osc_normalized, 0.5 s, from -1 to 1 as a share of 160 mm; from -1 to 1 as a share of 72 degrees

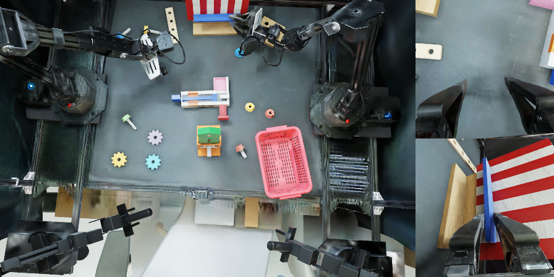R 304 -71 80, 42 89 -20, 37 3 93, 12. L 135 161 46, 20 -45 -87, -93 -38 -2, 59. Camera -311 -21 1048, 18 1 -98, 6 -100 0

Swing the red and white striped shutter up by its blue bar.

[-0.180, -0.011, 0.054, -0.009, 0.099, 0.000, 1.00, 0.000, 0.000, 0.000, 0.000, 0.000, 0.000, -1.00]
